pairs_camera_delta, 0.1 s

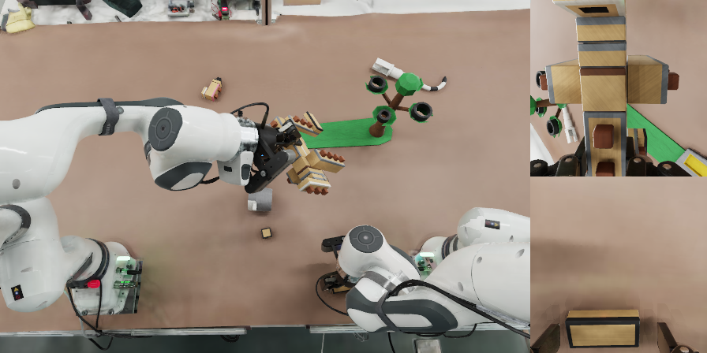R 241 337 959, 6 58 81, 98 -18 5, 86. L 62 -73 755, 60 -1 80, -64 60 49, 31. Camera 1032, -1 -35 -94

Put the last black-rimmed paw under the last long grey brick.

R: position x=-11 y=-1 z=-1 rotation rx=+0.6 ry=-0.4 rz=-0.4 grip=-1 | L: position x=+0 y=+0 z=+0 rotation rx=+0.0 ry=+0.0 rz=+0.1 grip=-31
